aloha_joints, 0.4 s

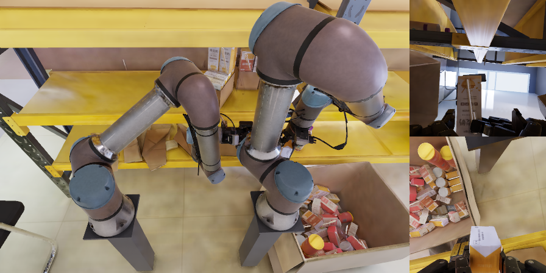R joints 31 -94 131 49 84 -225, 242 -392 -20, 13 -2 -99, 23 97 1, 37. L joints 26 -31 113 -261 -116 87, 300 -287 -13, -2 -100 -2, 7 -2 100, 77. Camera -334 -3 660, 68 -4 -73, -4 -100 2
[0.452, -0.538, 1.968, -4.556, -2.033, 1.518, 0.88, 0.537, -1.649, 2.293, 0.848, 1.472, -3.922, 0.42]

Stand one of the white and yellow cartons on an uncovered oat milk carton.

[0.452, -0.538, 1.969, -4.556, -2.033, 1.517, 0.87, 0.700, -1.758, 2.283, 0.944, 1.483, -3.825, 0.23]
